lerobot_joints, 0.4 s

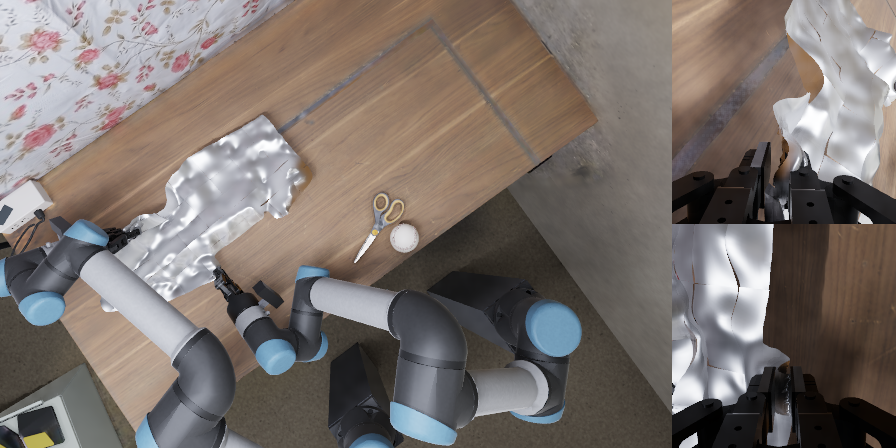R joints -135 -44 96 -191 -120 114, 542 298 88, 81 9 -58, -57 -6 -82, 9. L joints -164 -26 34 -65 -139 74, 751 405 119, -14 -82 -55, -62 -36 70, 9. Camera 412 47 1429, 5 -4 -100, -59 -81 0
{"right_j1.pos": -135.5, "right_j2.pos": -43.7, "right_j3.pos": 96.3, "right_j4.pos": -190.6, "right_j5.pos": -120.5, "right_j6.pos": 114.5, "right_grip.pos": 11, "left_j1.pos": -164.4, "left_j2.pos": -26.4, "left_j3.pos": 34.1, "left_j4.pos": -64.8, "left_j5.pos": -139.0, "left_j6.pos": 74.1, "left_grip.pos": 11}

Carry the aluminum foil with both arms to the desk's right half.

{"right_j1.pos": -135.5, "right_j2.pos": -45.9, "right_j3.pos": 96.7, "right_j4.pos": -188.8, "right_j5.pos": -120.5, "right_j6.pos": 114.5, "right_grip.pos": 0, "left_j1.pos": -164.4, "left_j2.pos": -26.8, "left_j3.pos": 32.3, "left_j4.pos": -62.7, "left_j5.pos": -139.0, "left_j6.pos": 74.1, "left_grip.pos": 0}
